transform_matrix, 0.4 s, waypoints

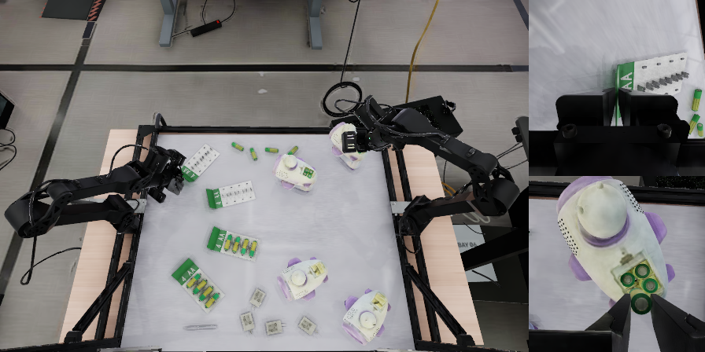R 219 -299 178, 36 4 -93, 8 -100 -1, 13. L 182 311 29, 46 -34 -82, 66 -49 58, 2. Camera -287 16 1031, 42 0 -91, 1 -100 1
right matrix: 0.928 0.077 0.363 0.219 0.067 -0.997 0.039 -0.299 0.365 -0.012 -0.931 0.178; gripper: 0.013
left matrix: 0.596 0.657 0.462 0.182 0.803 -0.487 -0.343 0.311 -0.001 0.576 -0.818 0.029; gripper: 0.002

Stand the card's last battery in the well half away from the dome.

right matrix: 0.928 0.082 0.362 0.220 0.072 -0.997 0.041 -0.301 0.364 -0.012 -0.931 0.171; gripper: 0.000
left gripper: 0.000
